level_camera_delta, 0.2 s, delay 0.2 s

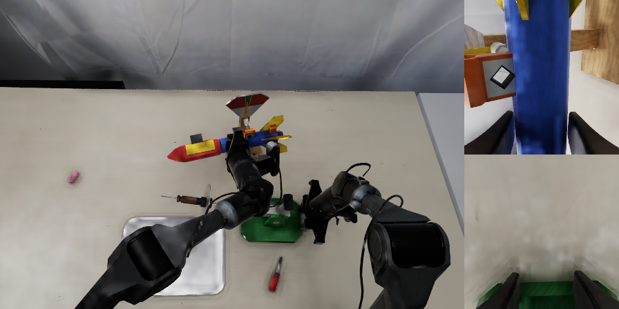R 234 909 308, -24 97 1, -3 0 -100, 40. L 37 790 462, -21 49 85, 8 87 -48, 39. Camera 926, 4 88 48, 100 -4 0

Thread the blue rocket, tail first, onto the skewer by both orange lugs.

R500500500500500500501 L439424465491503506461
